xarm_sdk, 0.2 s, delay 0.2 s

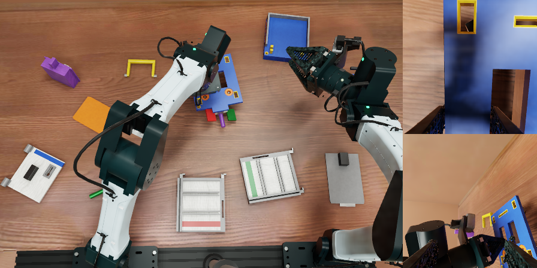R 431 -176 218, 69 67 -25, -2 -33 -94, 49. L 442 46 59, 28 5 -96, 18 -98 0, 31. Camera 18 46 899, 33 -1 -95, -3 -100 0
right.set_servo_cartesian([431.2, -176.0, 217.7, -105.1, -12.2, -42.5])
right.set_gripper_position(459)
left.set_servo_cartesian([442.3, 45.6, 59.4, 179.8, -16.6, 10.2])
left.set_gripper_position(294)

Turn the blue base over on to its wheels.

right.set_servo_cartesian([431.2, -176.0, 217.8, -105.1, -12.2, -42.5])
right.set_gripper_position(463)
left.set_servo_cartesian([434.9, 49.5, 48.3, 180.7, -15.2, 10.0])
left.set_gripper_position(194)
